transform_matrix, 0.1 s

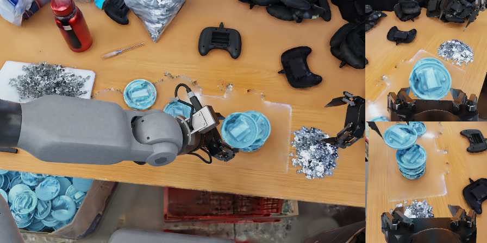R 471 -338 126, 9 46 -88, 99 -14 3, 87. L 423 -119 120, 31 -53 -79, -86 -50 0, 81. Camera 113 -35 1142, 31 3 -95, 11 -99 0
right matrix: 0.107 0.990 0.091 0.471 0.878 -0.137 0.459 -0.338 0.467 0.031 -0.884 0.126; gripper: 0.087
left matrix: 0.395 -0.864 0.311 0.423 -0.681 -0.503 -0.533 -0.119 0.617 -0.001 -0.787 0.120; gripper: 0.081

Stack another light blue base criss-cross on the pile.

right matrix: 0.106 0.990 0.090 0.471 0.878 -0.136 0.458 -0.339 0.466 0.031 -0.884 0.126; gripper: 0.088
left matrix: 0.401 -0.864 0.304 0.440 -0.681 -0.503 -0.532 -0.144 0.613 0.006 -0.790 0.112; gripper: 0.074
